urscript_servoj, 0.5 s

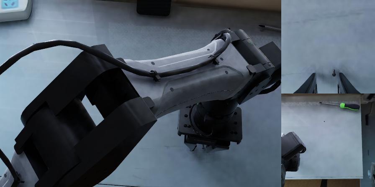R joints -12 77 98 -85 -6 -11, 272 -273 318, 46 1 -89, 1 -100 -1, 98. L joints -53 133 103 -69 8 -49, 225 -108 17, -20 4 -98, -6 -100 -3, 27. Camera 2 0 718, 41 1 -91, 8 -100 3
servoj([-0.2157, 1.3482, 1.7188, -1.4796, -0.1060, -0.1949]) # right
rq_move(0) # right
servoj([-0.9295, 2.3238, 1.8025, -1.2046, 0.1366, -0.8614]) # left
rq_move(184) # left

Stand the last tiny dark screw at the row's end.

servoj([-0.9323, 2.3290, 1.8026, -1.1710, 0.1458, -0.8714]) # left
rq_move(183) # left
